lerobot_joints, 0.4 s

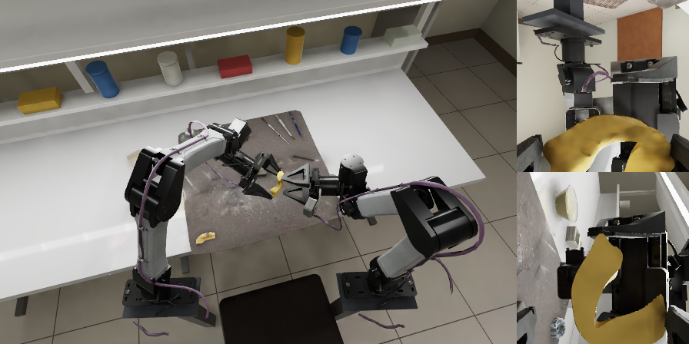R joints 19 91 25 54 -65 -99, 253 -61 178, 10 99 -10, 5 9 99, 76. L joints -31 118 87 -57 69 -92, 256 -25 178, -46 -81 -36, 87 -50 1, 73. Camera -146 23 908, 52 0 -85, -3 -100 -1
{"right_j1.pos": 18.8, "right_j2.pos": 91.3, "right_j3.pos": 24.6, "right_j4.pos": 53.9, "right_j5.pos": -64.8, "right_j6.pos": -99.0, "right_grip.pos": 85, "left_j1.pos": -30.6, "left_j2.pos": 117.6, "left_j3.pos": 87.4, "left_j4.pos": -57.1, "left_j5.pos": 68.8, "left_j6.pos": -92.3, "left_grip.pos": 82}

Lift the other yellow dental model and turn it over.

{"right_j1.pos": 20.2, "right_j2.pos": 91.0, "right_j3.pos": 25.6, "right_j4.pos": 55.5, "right_j5.pos": -63.1, "right_j6.pos": -97.6, "right_grip.pos": 96, "left_j1.pos": -30.4, "left_j2.pos": 117.6, "left_j3.pos": 87.4, "left_j4.pos": -57.1, "left_j5.pos": 68.8, "left_j6.pos": -92.3, "left_grip.pos": 65}
